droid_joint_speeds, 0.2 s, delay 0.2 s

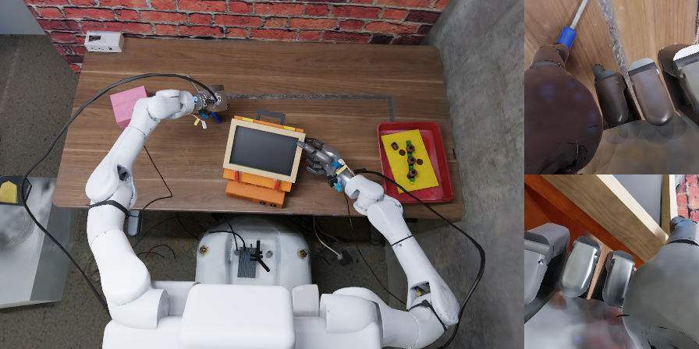R joints -70 -58 -5 -116 74 -25 -8, 519 -151 170, 35 93 8, -50 12 86, 65, tips -28 -119 250, -26 -198 252, -3 -137 150, 18 -140 143, 34 -152 127. L joints -5 35 63 -59 85 -40 14, 699 155 71, 38 27 -89, 59 -81 1, 35, tips -47 144 238, -46 187 238, -19 146 142, 0 150 132, 19 159 122. Camera 29 -29 1306, 32 0 -95, 3 -100 1

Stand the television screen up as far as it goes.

[-0.47, 0.12, 0.07, -0.16, -0.69, 0.74, 0.05, 0.30, 0.000, 0.000, 0.000, 0.000, 0.000, 0.000, 0.000, 0.000, 0.000, 0.000, 0.000, 0.000, 0.000, 0.000, 0.000, 0.00, 0.00, 0.00, 0.00, 0.00, 0.00, 0.00, 0.64, 0.000, 0.000, 0.000, 0.000, 0.000, 0.000, 0.000, 0.000, 0.000, 0.000, 0.000, 0.000, 0.000, 0.000, 0.000]
